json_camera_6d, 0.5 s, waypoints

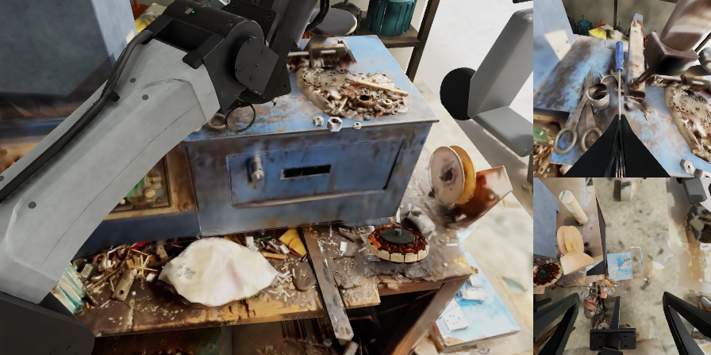R 566 -66 525, -6 26 96, 99 -8 9, 98. L -39 -140 528, -16 -23 96, 96 -25 10, 3. Camera 634, 1 -69 -72
{"right": {"position": [0.566, -0.066, 0.525], "rotation": [-0.104, -0.961, 0.256, 0.993, -0.084, 0.087], "gripper": 0.098}, "left": {"position": [-0.039, -0.140, 0.528], "rotation": [-0.221, -0.940, -0.262, 0.963, -0.253, 0.096], "gripper": 0.003}}

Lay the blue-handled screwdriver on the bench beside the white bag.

{"right": {"position": [0.566, -0.067, 0.525], "rotation": [-0.103, -0.961, 0.255, 0.993, -0.084, 0.087], "gripper": 0.098}, "left": {"position": [-0.040, -0.142, 0.527], "rotation": [-0.226, -0.935, -0.272, 0.960, -0.262, 0.104], "gripper": 0.000}}
